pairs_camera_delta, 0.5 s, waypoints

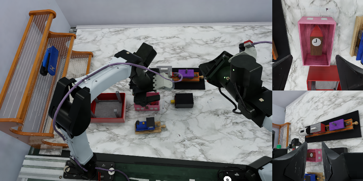R 237 -78 748, -20 -60 77, 84 31 45, 29. L 36 19 904, 42 45 78, -3 87 -49, 85. Camera 865, -12 -50 -86

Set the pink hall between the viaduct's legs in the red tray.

R: position x=-1 y=-6 z=-12 rotation rx=+1.5 ry=-0.7 rz=+0.2 grip=+1 | L: position x=+9 y=+15 z=+13 rotation rx=-0.4 ry=+0.7 rz=-0.2 grip=+1
